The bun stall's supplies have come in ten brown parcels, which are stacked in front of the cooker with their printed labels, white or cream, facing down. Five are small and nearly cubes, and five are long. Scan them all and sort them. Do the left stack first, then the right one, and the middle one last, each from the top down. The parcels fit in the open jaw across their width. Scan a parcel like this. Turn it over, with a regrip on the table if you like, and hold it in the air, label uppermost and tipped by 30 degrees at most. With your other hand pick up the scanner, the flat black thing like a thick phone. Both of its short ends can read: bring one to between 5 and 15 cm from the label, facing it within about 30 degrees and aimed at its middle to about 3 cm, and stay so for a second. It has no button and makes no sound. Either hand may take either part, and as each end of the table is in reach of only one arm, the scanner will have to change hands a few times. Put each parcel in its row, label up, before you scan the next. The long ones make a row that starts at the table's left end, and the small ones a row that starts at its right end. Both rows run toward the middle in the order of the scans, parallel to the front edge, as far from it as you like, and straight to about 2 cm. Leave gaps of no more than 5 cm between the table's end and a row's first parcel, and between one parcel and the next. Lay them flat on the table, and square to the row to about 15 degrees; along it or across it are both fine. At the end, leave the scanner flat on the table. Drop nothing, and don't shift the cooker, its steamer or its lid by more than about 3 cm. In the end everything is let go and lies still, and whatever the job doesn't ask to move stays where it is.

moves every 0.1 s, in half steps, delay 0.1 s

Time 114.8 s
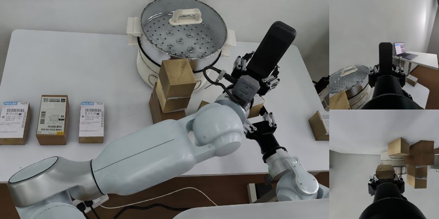C556 R593688390471504596404502471067e669644257 L588641388556517581582500443062e465656296

R665560556499516498490e461538457
R682568532497518499490e458538456
R690574506494520501490e458534454
R682574481493520503490e460528455
R659568465494518505490e466522461
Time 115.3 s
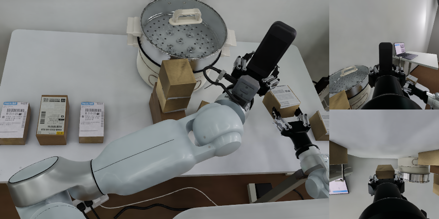C556 R630700399481505598402503480067e661652248 L588641388556517581582500443062e465656296

R621556461493514503490e472516469
R575534470495510503490e481510480
R531514485e491504491
R505504496
hold
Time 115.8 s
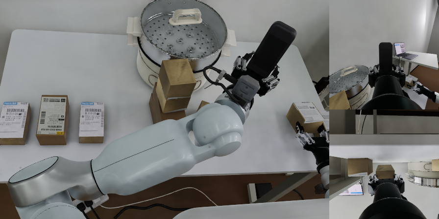C556 R656711393491509599400500491067e655655242 L588641388556517581582500443062e465656296

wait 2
R498520501
R498536501
R498534501
R497524499500500500514e473522504
R499520498e470522501
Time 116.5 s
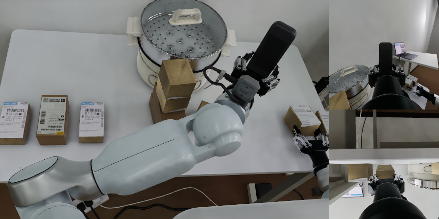C556 R655716392490509599401500490067e653657243 L588641388556517581582500443062e465656296

R505522496
R501516497501502502492
R500512496500500500489
R499514494500500500492
R498518492e477516498
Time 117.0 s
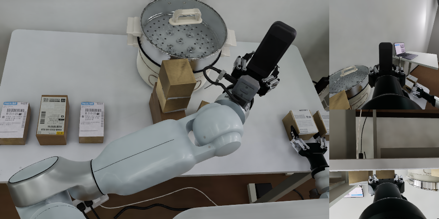C556 R656719391490508599400500490072e649661244 L588641388556517581582500443062e465656296

R498522492e472518498
R500524491
R500522491
R498520492
R498520492
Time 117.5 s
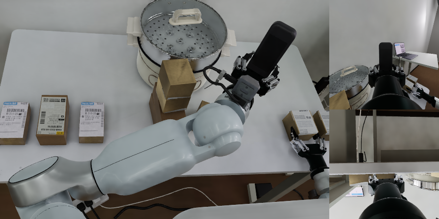C556 R656720391491507599400500491071e646663244 L588641388556517581582500443062e465656296

R498520492
R498518492
R498518492
R498518492
R498516492
R498516492
R499516494
R499516494496500500513
R499514494496500500512
R499510494497500499509
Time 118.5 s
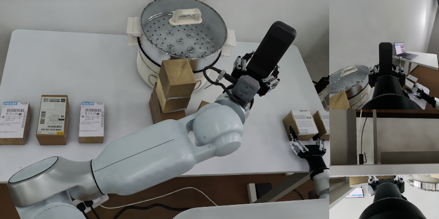C556 R656722390491509599400500491077e645663244 L588641388556517581582500443062e465656296

hold
R499494503
R499496503
R499496503
R502470481
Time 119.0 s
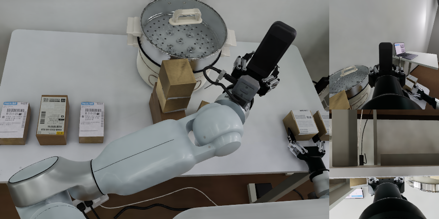C556 R656723390491509599400500491082e645663244 L588641388556517581582500443062e465656296

R505442460
R509418445
R508412438
R483422455495500498500e506458421
R459440471488504497500e497468435
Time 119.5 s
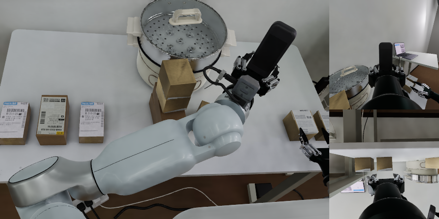C556 R656707380491510599400500491082e650654229 L588641388556517581582500443062e465656296

R437458493486506498500
R425478505483506497500
R420486514483506497500
R445486511491504500500
R446484513494504501500e506504513
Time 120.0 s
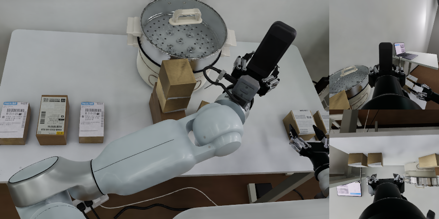C556 R642701380498525597400502497082e648652222 L588641388556517581582500443062e465656296

R440494514488508497500e506508522
R417486520489506496500
R420480523496508497500
R420484523500510500500e477534536
R429490519502508499500e488526539
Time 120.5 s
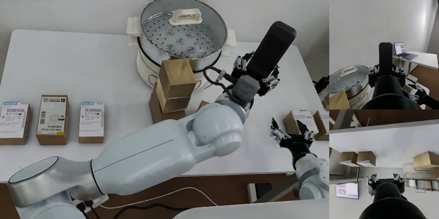C556 R627700383507533594400506506082e645657227 L588641388556517581582500443062e465656296

R427490520510508497500
R429490519515512495500
R441502511509510500500e481524538
R439500512518512500500e484524545
R435492518530514492500
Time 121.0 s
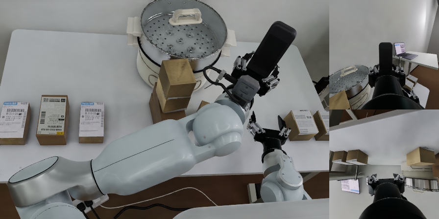C556 R612698386518524595402507517082e638664235 L588641388556517581582500443062e465656296

R447508510516508497500
R447510510513510500500e490518562
R444496514523516498500e519512617
R420502519520508495500
R425498523517506494500
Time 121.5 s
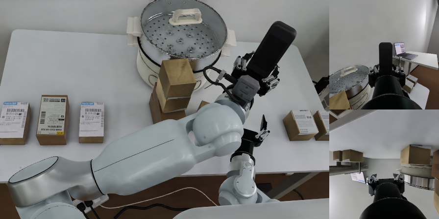C556 R599698387531505595405506531082e633670251 L588641388556517581582500443062e465656296

R434500519511506499500e471510592
R428502517505502502500e462510569
R437504513496502506500
R441512506491500509500
R464506504495500507500e488500530
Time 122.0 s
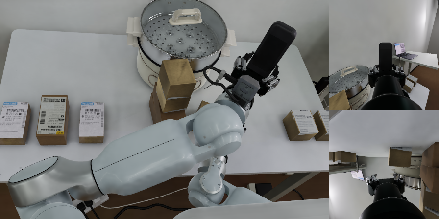C556 R584700390535502594407504535082e627672268 L588641388556517581582500443062e465656296

R470510501490498507500e502496532
R471506505486496507500
R472502502486496507500
R483500502493496503500
R485502501494498505500
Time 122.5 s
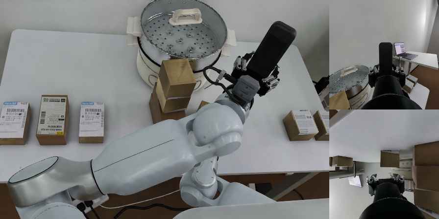C556 R577703390533513593406503533082e625672272 L588641388556517581582500443062e465656296

R487508500489498505500
R485504501490496507500e504496509
R487502500490496507500e506496508
R487502502491496504500
R487502502491498504500
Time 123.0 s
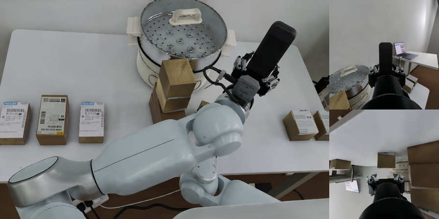C556 R572705389530524592405501530082e626672273 L588641388556517581582500443062e465656296

R493502503493498503500
R495496503
R501496502
hold
hold
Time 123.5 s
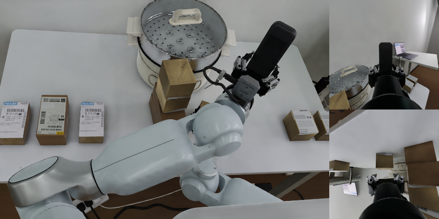C556 R571705389528528592404500529082e626672273 L588641388556517581582500443062e465656296

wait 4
R500506500
R500512500
R500518500
R499518498
R496516497
